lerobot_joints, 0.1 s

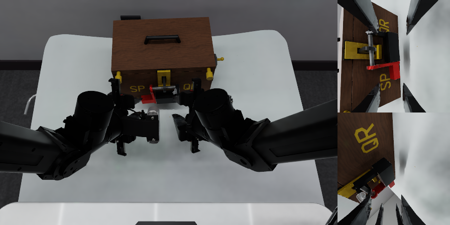R joints 45 102 31 37 7 119, 304 -29 86, 65 49 -58, -68 3 -73, 41. L joints -38 99 27 39 -2 67, 307 59 87, 65 -50 -58, -66 2 -75, 31. Camera 5 2 691, 43 -2 -90, -5 -100 0
{"right_j1.pos": 45.3, "right_j2.pos": 102.2, "right_j3.pos": 31.2, "right_j4.pos": 36.8, "right_j5.pos": 6.5, "right_j6.pos": 119.2, "right_grip.pos": 47, "left_j1.pos": -37.6, "left_j2.pos": 98.8, "left_j3.pos": 26.9, "left_j4.pos": 38.9, "left_j5.pos": -2.5, "left_j6.pos": 67.3, "left_grip.pos": 35}

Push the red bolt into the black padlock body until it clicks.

{"right_j1.pos": 45.6, "right_j2.pos": 92.4, "right_j3.pos": 27.8, "right_j4.pos": 28.4, "right_j5.pos": 6.5, "right_j6.pos": 114.4, "right_grip.pos": 68, "left_j1.pos": -37.1, "left_j2.pos": 87.1, "left_j3.pos": 21.8, "left_j4.pos": 31.5, "left_j5.pos": -1.8, "left_j6.pos": 62.6, "left_grip.pos": 68}
